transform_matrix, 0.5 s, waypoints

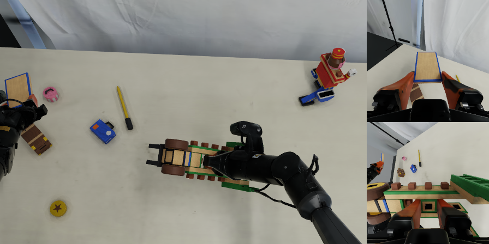R 296 -100 181, 33 61 -72, 15 -79 -60, 31. L 427 393 193, 86 17 -47, 28 -95 16, 64. Camera -17 -42 989, 46 2 -89, 4 -100 0
right matrix: 0.930 0.154 0.335 0.296 -0.090 -0.786 0.611 -0.100 0.357 -0.598 -0.717 0.181; gripper: 0.031
left matrix: 0.419 0.278 0.864 0.427 0.274 -0.946 0.172 0.393 0.865 0.165 -0.473 0.193; gripper: 0.064

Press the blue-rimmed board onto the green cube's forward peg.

right matrix: 0.929 -0.231 0.288 0.284 -0.369 -0.612 0.699 -0.092 0.015 -0.756 -0.654 0.191; gripper: 0.000
left matrix: 0.423 0.448 0.788 0.421 0.648 -0.757 0.083 0.340 0.634 0.475 -0.610 0.185; gripper: 0.023
